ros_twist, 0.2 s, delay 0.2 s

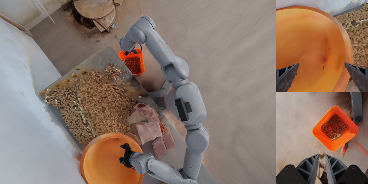R 175 -542 34, -12 -14 -98, 82 55 -18, 9. L 461 200 307, 58 -6 -81, -12 -99 -1, 83. Camera 248 -114 1255, -1 -4 -100, -95 30 0

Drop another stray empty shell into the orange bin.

right_twist: {linear: {x: 0.000, y: 0.000, z: 0.000}, angular: {x: 0.00, y: 0.00, z: -0.01}}
right_gripper: {position: 0.023}
left_twist: {linear: {x: 0.000, y: 0.000, z: 0.000}, angular: {x: 0.00, y: 0.00, z: 0.00}}
left_gripper: {position: 0.083}
